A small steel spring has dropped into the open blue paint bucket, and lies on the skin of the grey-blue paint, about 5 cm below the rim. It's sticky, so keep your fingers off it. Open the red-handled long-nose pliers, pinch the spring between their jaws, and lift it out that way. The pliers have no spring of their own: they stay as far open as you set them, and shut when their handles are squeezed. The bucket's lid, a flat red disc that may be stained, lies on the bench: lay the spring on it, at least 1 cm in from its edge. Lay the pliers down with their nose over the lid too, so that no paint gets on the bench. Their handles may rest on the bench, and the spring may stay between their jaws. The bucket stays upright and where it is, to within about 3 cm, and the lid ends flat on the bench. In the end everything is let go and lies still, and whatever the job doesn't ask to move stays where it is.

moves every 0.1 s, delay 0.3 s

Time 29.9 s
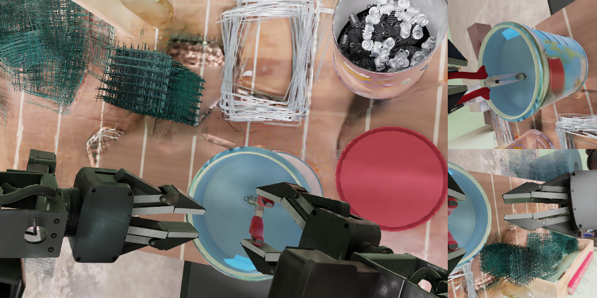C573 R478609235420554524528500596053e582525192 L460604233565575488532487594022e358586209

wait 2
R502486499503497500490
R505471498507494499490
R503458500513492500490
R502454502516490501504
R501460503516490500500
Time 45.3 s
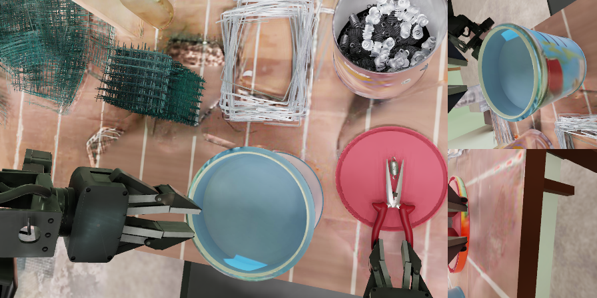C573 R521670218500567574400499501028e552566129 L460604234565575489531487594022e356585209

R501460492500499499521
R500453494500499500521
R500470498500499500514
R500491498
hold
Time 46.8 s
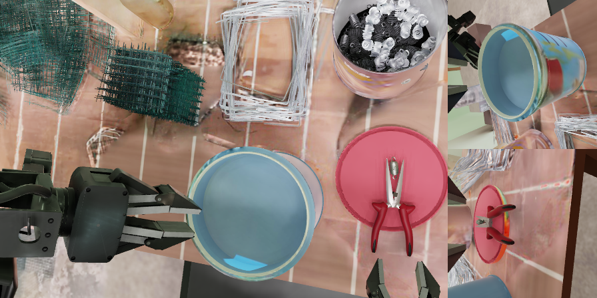C573 R521652214500567574400500500045e561554128 L460604234565575489531487594022e356585209

hold
hold
hold
hold
hold
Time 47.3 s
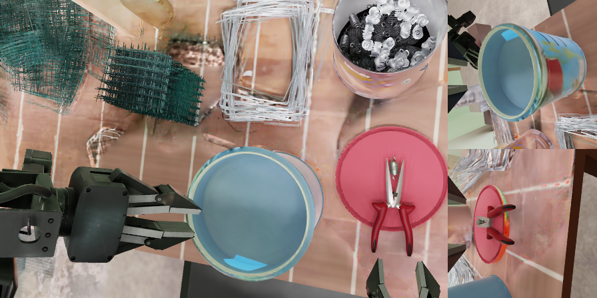C573 R521652214500567574400500500045e561554128 L460604234565575489531487594022e356585209

done
